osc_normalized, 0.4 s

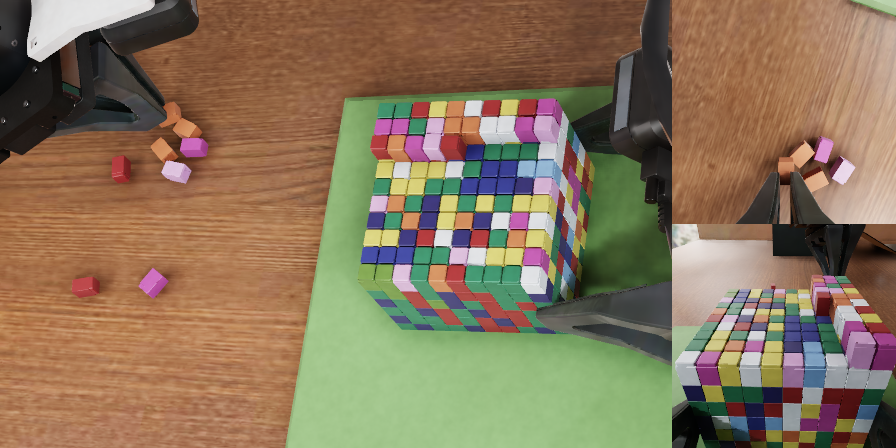R 326 10 28, -2 99 -14, 100 2 0, 81. L 390 245 24, 11 -33 -94, -93 -36 1, 6. Camera 25 -203 698, 37 41 -83, 18 -91 -37

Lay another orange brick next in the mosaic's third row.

[0.000, 0.000, 0.000, 0.000, 0.000, 0.000, -0.65, -0.005, 0.020, -0.001, -0.001, -0.008, 0.447, 0.98]
